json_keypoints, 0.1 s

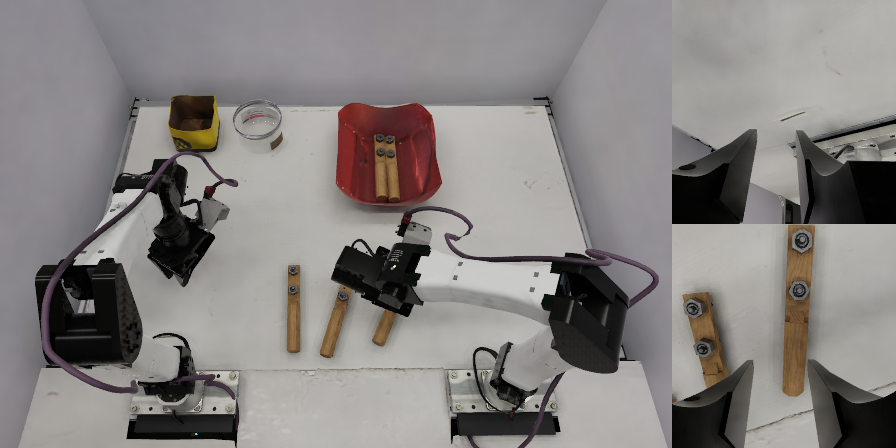R 165 -87 98, 48 -16 -87, -38 -93 -4, 45. L 212 330 104, -1 1 -100, -51 -86 0, 34. Camera -164 18 978, 49 0 -87, -1 -100 0
{"right": {"points": [107.6, -68.0, 202.0, 177.1, -56.5, 99.5, 152.5, -116.9, 96.9]}, "left": {"points": [213.0, 329.5, 223.7, 197.7, 306.7, 103.7, 225.5, 353.6, 103.7]}}

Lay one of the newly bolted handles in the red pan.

{"right": {"points": [107.2, -75.1, 174.7, 180.7, -73.6, 74.2, 153.4, -134.1, 75.4]}, "left": {"points": [212.9, 329.4, 223.7, 197.5, 306.3, 103.7, 225.7, 354.1, 103.7]}}
